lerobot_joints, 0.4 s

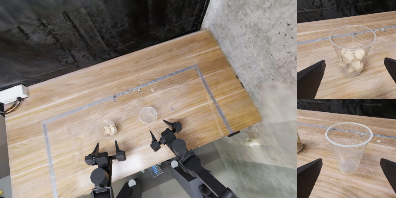R joints 17 86 32 32 0 0, 398 -126 115, 88 28 -38, 30 -95 0, 86. L joints -14 87 34 31 0 0, 412 148 120, 90 -23 -38, -24 -97 0, 86. Camera 325 -44 932, 27 -11 -96, -37 -93 0
{"right_j1.pos": 17.1, "right_j2.pos": 86.3, "right_j3.pos": 31.9, "right_j4.pos": 31.9, "right_j5.pos": -0.1, "right_j6.pos": 0.1, "right_grip.pos": 100, "left_j1.pos": -13.8, "left_j2.pos": 87.4, "left_j3.pos": 34.2, "left_j4.pos": 30.8, "left_j5.pos": 0.3, "left_j6.pos": 0.1, "left_grip.pos": 100}

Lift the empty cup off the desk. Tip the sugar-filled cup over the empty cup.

{"done": true}
